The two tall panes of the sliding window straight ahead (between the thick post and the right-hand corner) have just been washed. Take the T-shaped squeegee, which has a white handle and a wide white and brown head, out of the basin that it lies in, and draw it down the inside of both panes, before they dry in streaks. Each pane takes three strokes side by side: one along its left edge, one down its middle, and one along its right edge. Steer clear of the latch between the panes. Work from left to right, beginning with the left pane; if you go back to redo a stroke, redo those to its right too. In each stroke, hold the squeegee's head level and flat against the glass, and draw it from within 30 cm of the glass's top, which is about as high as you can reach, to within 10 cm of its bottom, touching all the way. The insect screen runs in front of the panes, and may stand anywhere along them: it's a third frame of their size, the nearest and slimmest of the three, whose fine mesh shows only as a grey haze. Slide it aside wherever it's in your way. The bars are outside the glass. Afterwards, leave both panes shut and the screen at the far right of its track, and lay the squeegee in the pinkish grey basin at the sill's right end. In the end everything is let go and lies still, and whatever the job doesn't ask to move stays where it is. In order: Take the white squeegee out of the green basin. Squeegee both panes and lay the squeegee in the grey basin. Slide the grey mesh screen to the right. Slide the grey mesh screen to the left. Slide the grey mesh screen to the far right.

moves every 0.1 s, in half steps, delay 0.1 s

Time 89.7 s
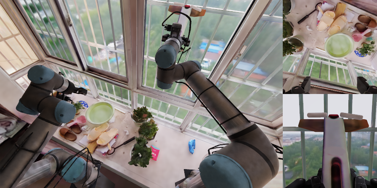C547 R559560421539510592592501461051 L406646378500588548400497506088

R518446503
R509474501
R504488501
R502494499
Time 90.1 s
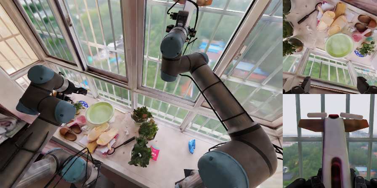C547 R560555421539510592592501461051 L406646378500588548400497506088

hold
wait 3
R503502508498500501490
R508504516494500502490
R508516516494500502490
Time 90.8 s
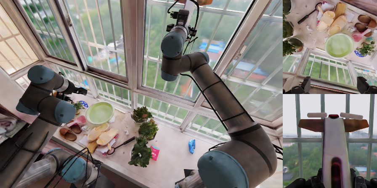C547 R561555421539510592592500461051 L406646378500588548400497506088

R506526513494500502490
R503536508
R501546504
R500548500496502501490
